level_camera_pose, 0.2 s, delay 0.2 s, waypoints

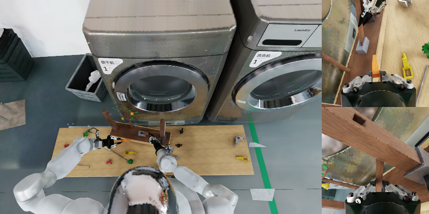R -104 1282 469, -43 40 81, 57 82 -10, 14. L -297 1284 420, 65 69 33, 3 41 -91, 15. Camera 1491, -2 88 47, 100 2 0
R474821367457540581557582490014 L426821355565569533503541409015

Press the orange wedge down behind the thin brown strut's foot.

R475820368457539581556582490000 L431816358558576529477549416000
